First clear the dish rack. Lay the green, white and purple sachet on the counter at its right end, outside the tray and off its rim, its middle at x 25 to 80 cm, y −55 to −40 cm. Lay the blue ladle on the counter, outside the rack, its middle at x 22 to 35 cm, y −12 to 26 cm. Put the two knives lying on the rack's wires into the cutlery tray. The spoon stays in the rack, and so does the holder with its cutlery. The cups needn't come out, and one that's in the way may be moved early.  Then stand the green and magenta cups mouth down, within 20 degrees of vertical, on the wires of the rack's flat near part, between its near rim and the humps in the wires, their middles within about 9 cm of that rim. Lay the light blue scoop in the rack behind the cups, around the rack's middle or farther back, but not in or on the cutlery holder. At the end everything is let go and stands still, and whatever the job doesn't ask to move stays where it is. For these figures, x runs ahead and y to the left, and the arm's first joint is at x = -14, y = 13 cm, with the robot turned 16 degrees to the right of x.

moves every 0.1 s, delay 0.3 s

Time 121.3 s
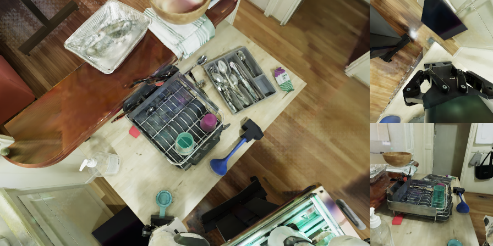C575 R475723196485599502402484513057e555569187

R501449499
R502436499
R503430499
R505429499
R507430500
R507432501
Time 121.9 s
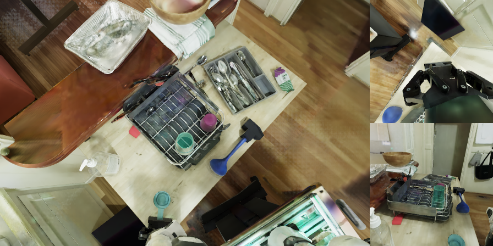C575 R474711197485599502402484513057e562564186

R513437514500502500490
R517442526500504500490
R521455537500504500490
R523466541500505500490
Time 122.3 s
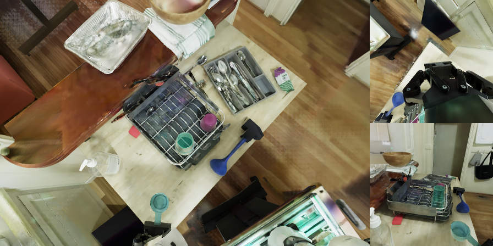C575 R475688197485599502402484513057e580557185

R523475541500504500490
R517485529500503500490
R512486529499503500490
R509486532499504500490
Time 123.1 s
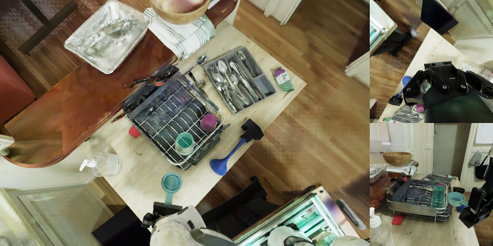C575 R486672219485599504404484521057e596554185

R477495542500507500490
R477498536499506499490
R474502539499506499490
R471504541499506499490
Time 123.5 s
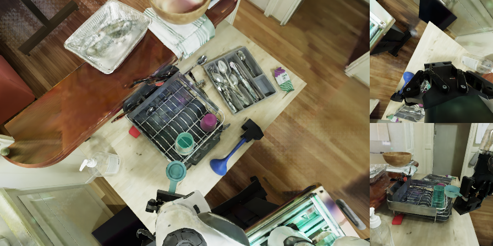C575 R486668228483598505405483526056e596554186

R468504545499507499490
R471504537498505499490
R470504538498506499490
R468504539498506499490
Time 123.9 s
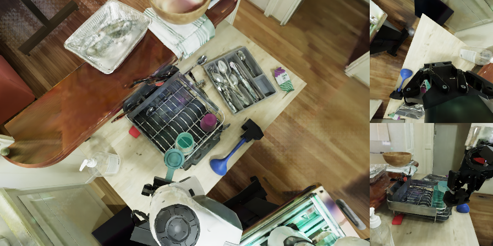C575 R483667238484598506406482530056e592554188

R466504543498507500490
R469505535497506500490
R468506537497506500490
R467506539497507500490
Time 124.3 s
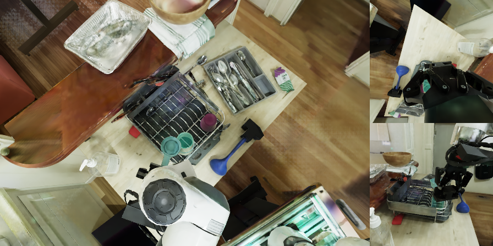C575 R478667250485598508408483536056e584556192

R465505544498507500490
R469505536498506500490
R468506537498506500490
R467507539498507500490
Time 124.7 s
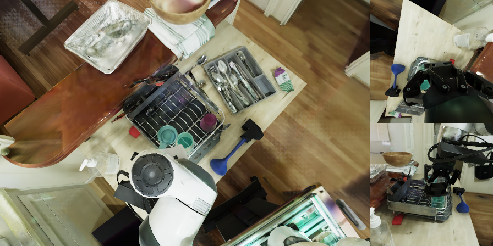C575 R473667261485598509411483542056e577559196

R465507544498507500490
R469507536498506500490
R470512538498508500490
R471517539498509500490
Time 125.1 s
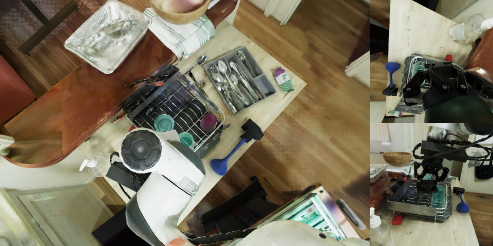C575 R468667272486598510413483547057e570563200

R471519544498511501490
R474518535498510501490
R477525533498512501490
R481532530499514501490
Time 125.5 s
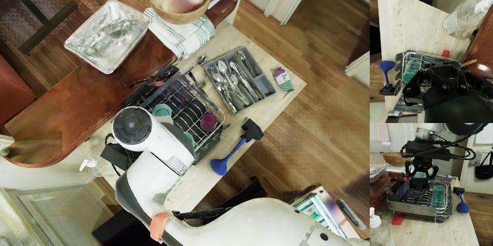C575 R465668283486599510417483552057e563567205

R483538532499516501490
R483532525499513501490
R481538522500510501490
R479542519500507502490
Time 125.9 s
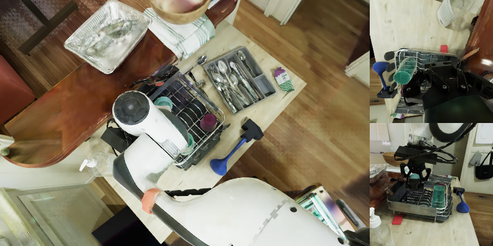C575 R464674292488599511423484561057e557573210

R478549518501506502490
R479542514501505503490
R479543512501504503490
R478541508501504503490
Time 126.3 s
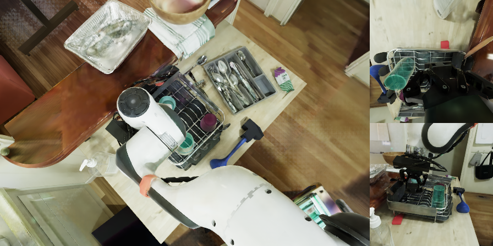C575 R464684297490599511426485566057e553578213

R478540506501503503490
R478535505500503503490
R479532504500503503490
R479527504500502503490
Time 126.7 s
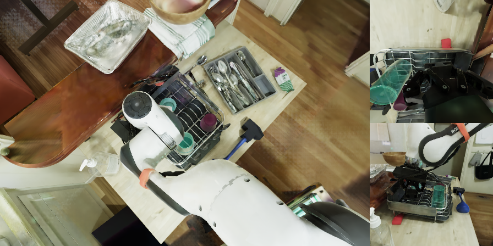C575 R463695300490599511427485567057e549584216

R479524504500502503490
R480520503500502503490
R480518503501502503490
R481518502501502503490
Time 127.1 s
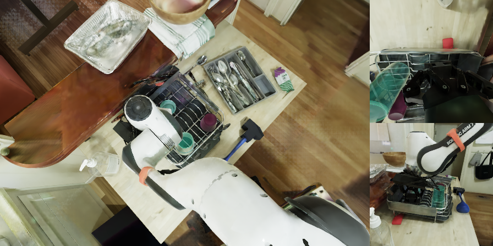C575 R463701300490599511428485568057e547587217

R481518502501502503490
R481519501500502503490
R481519502500502504490
R481517501500502504490
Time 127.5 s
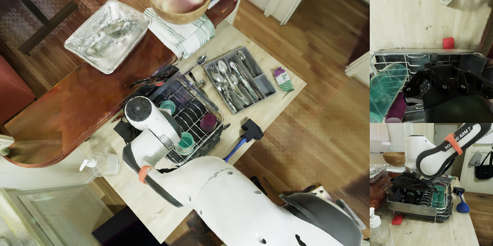C575 R462704301491599512428485567057e546589218

R482514501500502503490
R483511501500502503490
R484510500500502503490
R484510500500502503490
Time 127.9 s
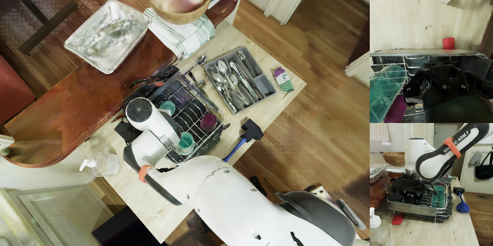C575 R461706301490599512428485568057e545591219

R484510500500502503490
R486509500
R489507500
R494504501
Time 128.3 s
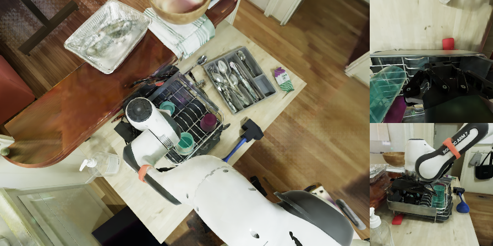C575 R460707301489599511429484568057e544592219

R497500500
R499498500
R501497499
R502498499
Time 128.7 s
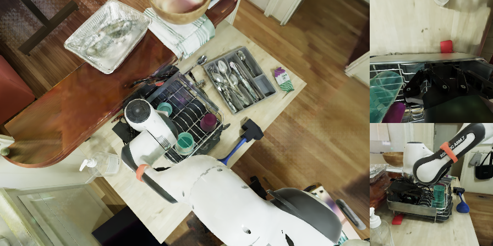C575 R457710301487599511430483569057e543594220

R503499499
R504499499
R504499499
R504499499
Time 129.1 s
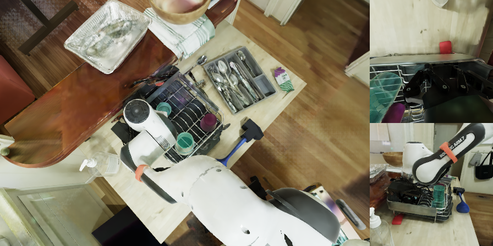C575 R456709301487598512430483569057e543595219

R503499498
R503499498
R503500498
R503500498
R503500498500500500514
